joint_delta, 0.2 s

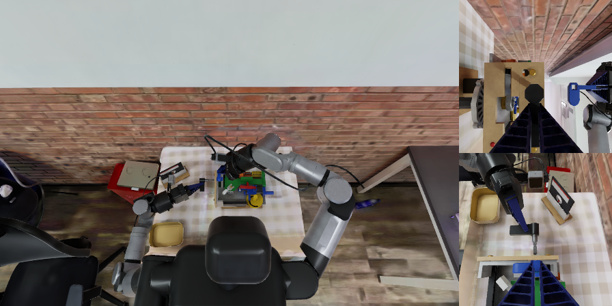R joints -102 -58 76 -91 54 -56 50, 410 39 345, 1 68 -74, 100 1 2, 8. L joints -3 35 1 -95 124 59 91, 388 126 237, 49 -87 0, 1 1 100, 10. Camera 25 -4 1296, 45 0 -89, -1 -100 0

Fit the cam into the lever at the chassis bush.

R512501506493507513496492 L500500500500500500500493
